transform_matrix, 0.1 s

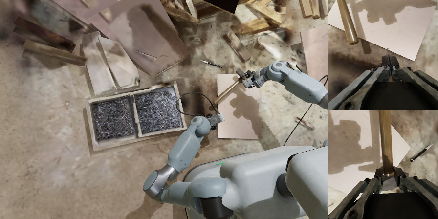R 477 -240 81, 20 29 -93, 85 42 32, 24. L 275 -17 101, 8 -49 -87, -99 -14 -1, 2. Camera 200 331 1525, 15 -4 -99, -26 -97 0
right matrix: -0.482 0.852 0.204 0.477 0.861 0.417 0.292 -0.240 0.163 0.316 -0.935 0.081; gripper: 0.024
left matrix: 0.120 -0.990 0.080 0.275 -0.859 -0.144 -0.491 -0.017 0.498 -0.010 -0.867 0.101; gripper: 0.002

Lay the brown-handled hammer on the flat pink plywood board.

right matrix: -0.532 0.826 0.187 0.463 0.831 0.467 0.304 -0.252 0.163 0.317 -0.934 0.080; gripper: 0.000
left matrix: 0.132 -0.988 0.079 0.254 -0.845 -0.154 -0.512 -0.049 0.518 0.001 -0.855 0.090; gripper: 0.000
